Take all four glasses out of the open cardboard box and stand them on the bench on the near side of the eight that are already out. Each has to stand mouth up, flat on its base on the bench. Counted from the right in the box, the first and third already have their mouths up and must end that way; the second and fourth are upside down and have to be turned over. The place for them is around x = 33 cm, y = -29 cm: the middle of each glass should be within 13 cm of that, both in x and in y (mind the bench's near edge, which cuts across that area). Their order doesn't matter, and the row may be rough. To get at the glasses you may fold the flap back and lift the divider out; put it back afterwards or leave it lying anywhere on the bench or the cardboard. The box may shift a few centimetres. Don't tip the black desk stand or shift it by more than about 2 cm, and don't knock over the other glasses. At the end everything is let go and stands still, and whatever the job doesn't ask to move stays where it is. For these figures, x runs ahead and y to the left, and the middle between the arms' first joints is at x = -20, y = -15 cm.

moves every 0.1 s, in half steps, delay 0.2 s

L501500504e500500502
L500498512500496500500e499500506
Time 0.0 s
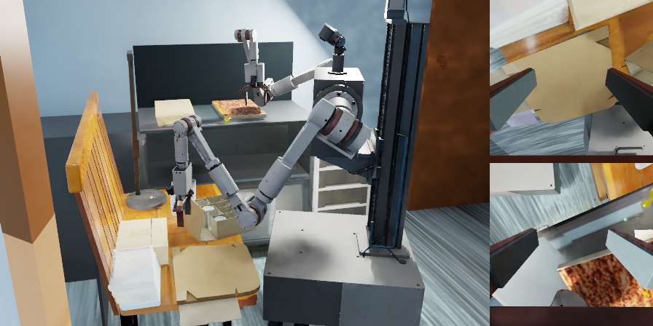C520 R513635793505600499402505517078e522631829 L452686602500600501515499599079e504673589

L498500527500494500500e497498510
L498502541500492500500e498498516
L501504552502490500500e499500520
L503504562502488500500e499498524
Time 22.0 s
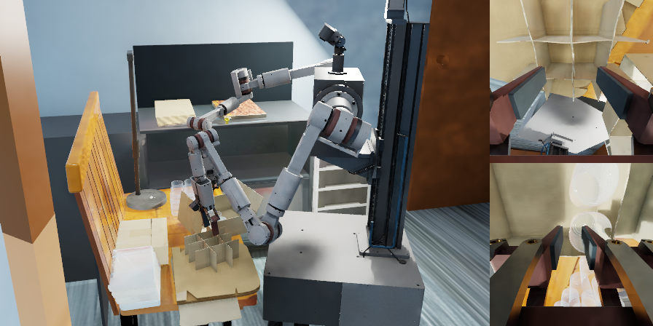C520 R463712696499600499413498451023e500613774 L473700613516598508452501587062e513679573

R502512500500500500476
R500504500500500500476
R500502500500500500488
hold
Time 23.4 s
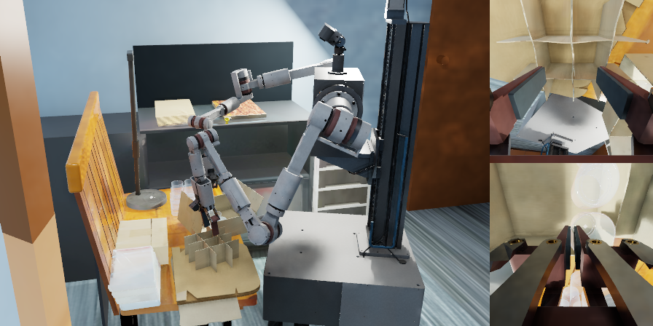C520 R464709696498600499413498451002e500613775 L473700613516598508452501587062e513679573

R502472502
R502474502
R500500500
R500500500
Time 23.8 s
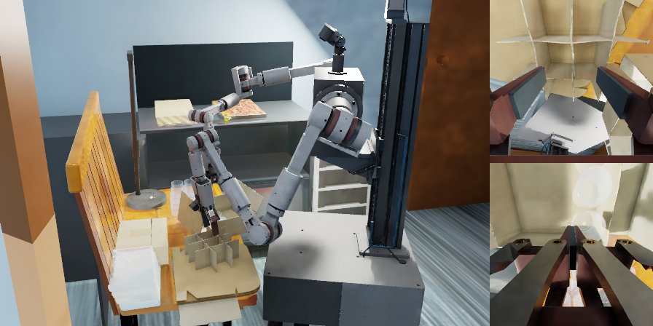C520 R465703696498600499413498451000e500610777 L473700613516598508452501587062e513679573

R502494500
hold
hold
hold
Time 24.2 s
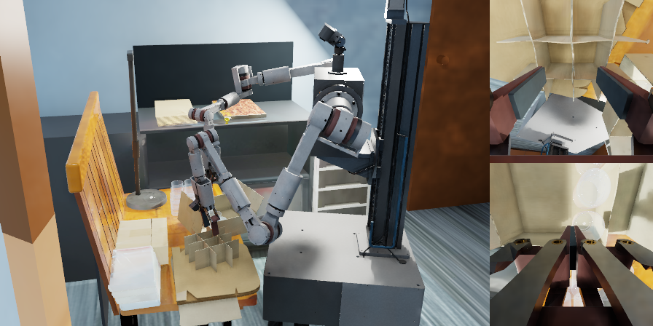C520 R465702696498600499413498451000e500610777 L473700613516598508452501587062e513679573

R500510500500500500514
R498520500500500500512
R498524500500500500522
R498526500500500500513
R500524500500500500508
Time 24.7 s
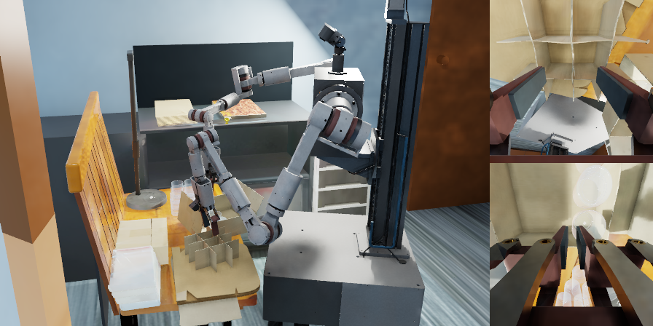C520 R464704697498600499413498451013e500611777 L473700613516598508452501587062e513679573

R500524498
R500524500
R500524500
R500524500
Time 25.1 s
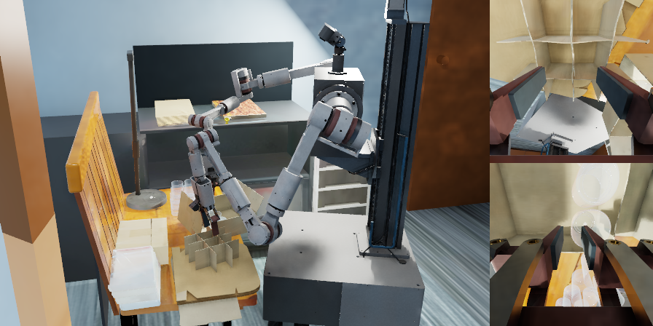C520 R464710697498600499413498452023e500614776 L473700613516598508452501587062e513679573

R500526500
R500514500500500500477
R502504500500500500477
R502500500500500500488
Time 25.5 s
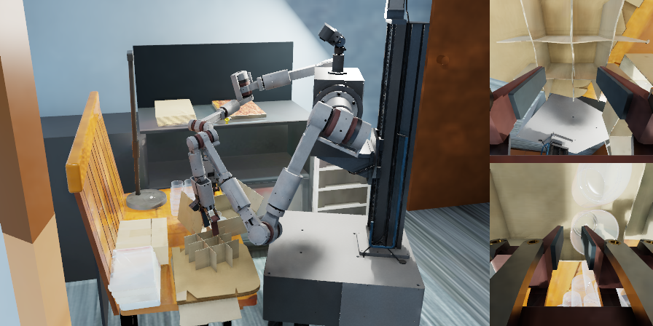C520 R464715697499600499413498452012e501616776 L473700613516598508452501587062e513679573

hold
hold
hold
R502490500
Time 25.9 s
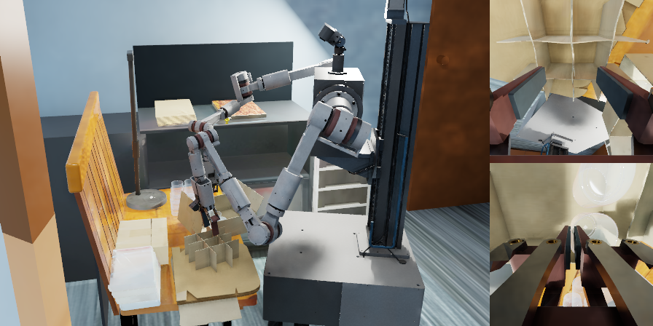C520 R464715697498600499413498451004e501616776 L473700613516598508452501587062e513679573

R502478502
R502474502
R502474502
R500474502
R500474502e501496504
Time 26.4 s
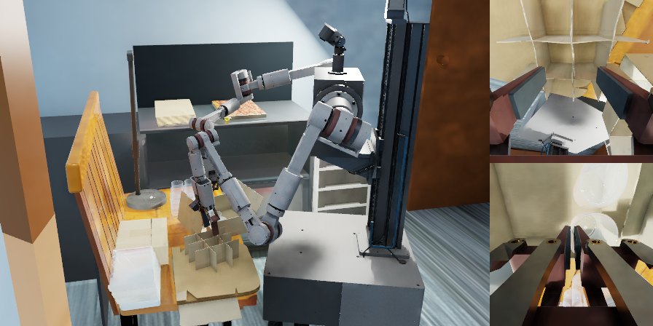C520 R465711696498600499413498451004e500615776 L473700613516598508452501587062e513679573

R502474502e501496504
R504474499
R502474502
R502474502
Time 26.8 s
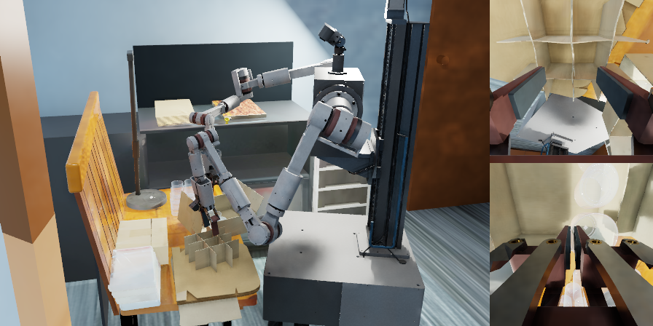C520 R465705697498600499413498451004e500612778 L473700613516598508452501587062e513679573

R502474502
R502472502
R502472502
R502472502
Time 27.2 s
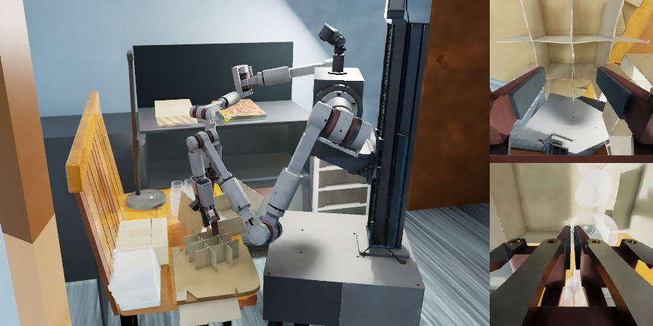C520 R466700697498600499413498451004e500609779 L473700613516598508452501587062e513679573

R500474502
R502474502
R500484500
hold
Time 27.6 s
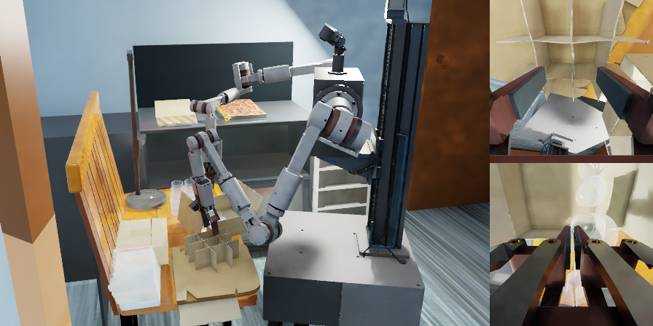C520 R466694698498600499413498451004e500607779 L473700613516598508452501587062e513679573

hold
hold
R499502510500506500497e501490506
R497506537500520500497e502466528
R496510567502538502497e505442550
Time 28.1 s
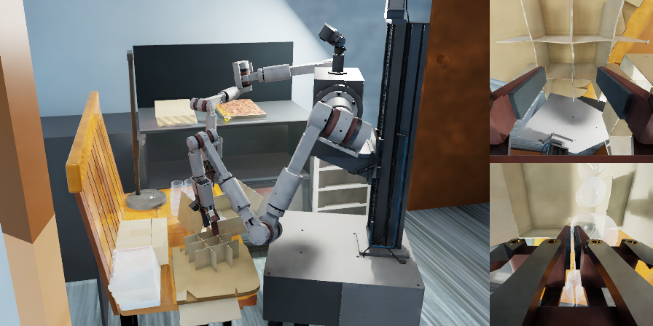C520 R467693698498600499412498452004e500604781 L473700613516598508452501587062e513679573

R496512587502548500497e508430557
R496508587502546500497e512432557
R499506563502530500497e509456537
R498502529502510500497e504482516
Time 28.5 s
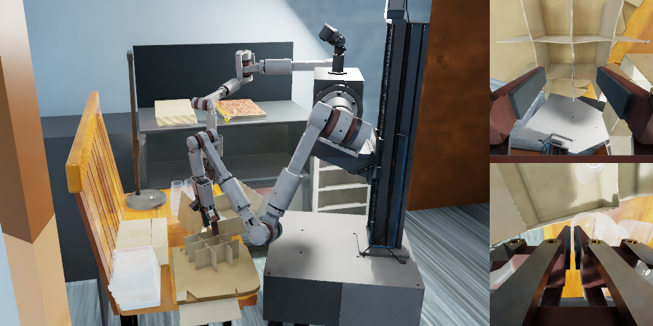C520 R466695714498600500401498484004e501594790 L473700613516598508452501587062e513679573

R499500508
hold
hold
hold
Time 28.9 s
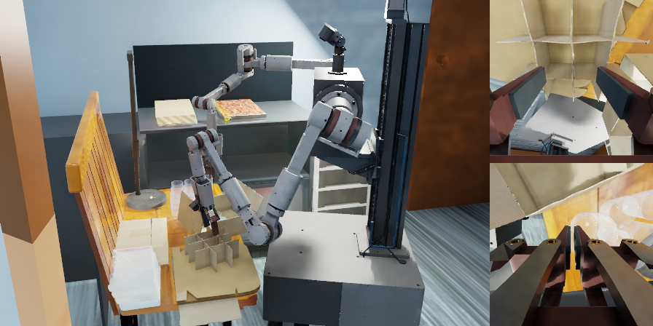C520 R466696718498600501401499489004e502590793 L473700613516598508452501587062e513679573

R500512498
R500522498
R502524500
R502526500
R502526500
R502526500
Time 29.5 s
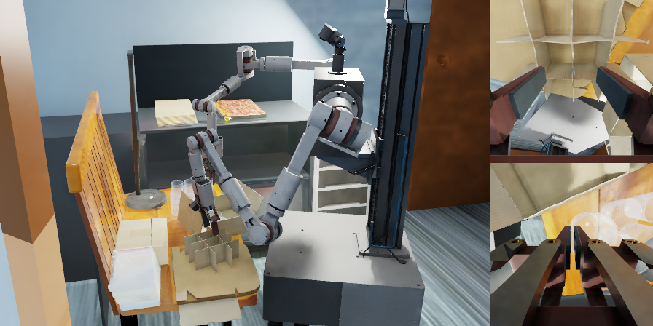C520 R466699717498600500401498488004e501592793 L473700613516598508452501587062e513679573

R500526500
R500526500
R500526500
R500526500
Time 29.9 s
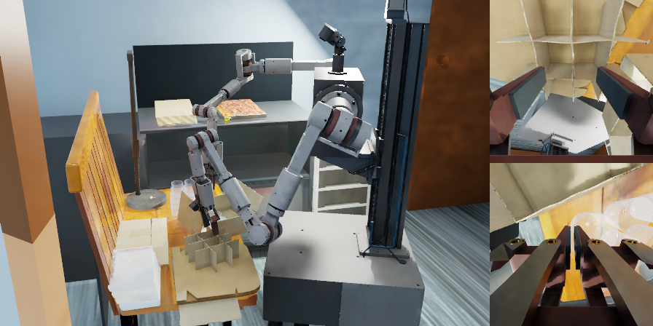C520 R466704717498600500401498489004e501595792 L473700613516598508452501587062e513679573

R502526502
R502524500
R500524500
R500522500
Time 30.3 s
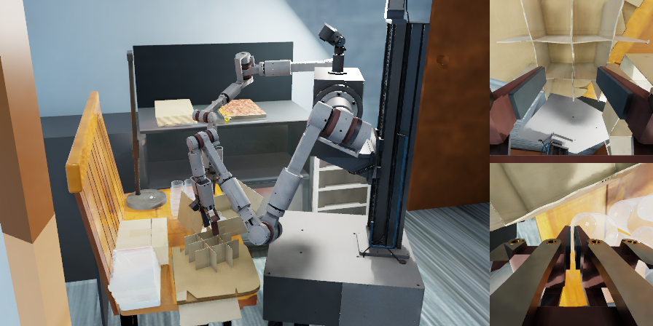C520 R466710717498600500401498489004e501598791 L473700613516598508452501587062e513679573

R502518502
R502516500
R500508500500500500521
R500502500500500500521
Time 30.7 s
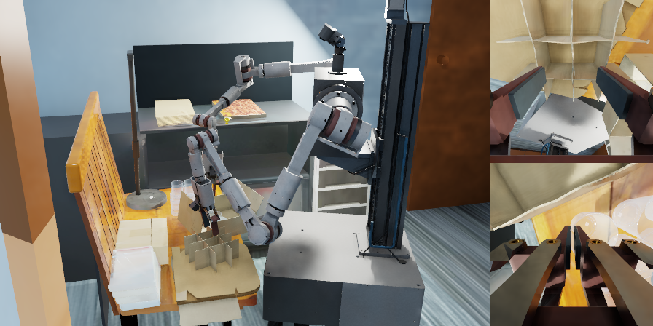C520 R467714717498600500401498489004e501601791 L473700613516598508452501587062e513679573

R500500500500500500516
hold
hold
hold
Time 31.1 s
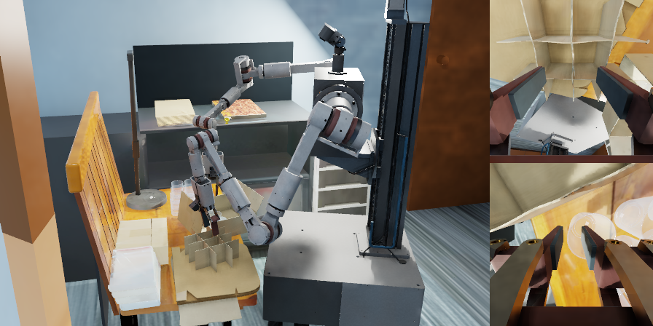C520 R467715717499600500401499489023e501601791 L473700613516598508452501587062e513679573

hold
R500490500
R500480500
R500476500
R500474500
R498474500
R500476500
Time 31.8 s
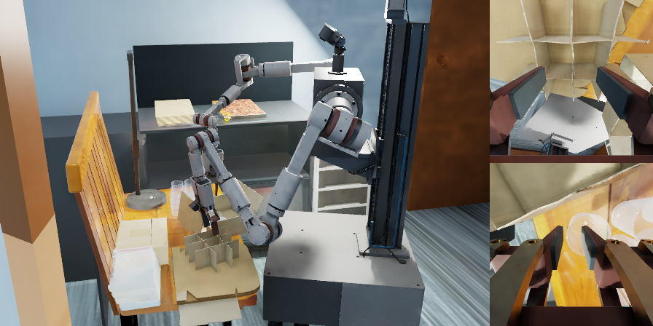C520 R467711717498600500401498488023e501599791 L473700613516598508452501587062e513679573

R500476500
R500476500
R500486500
R500496500
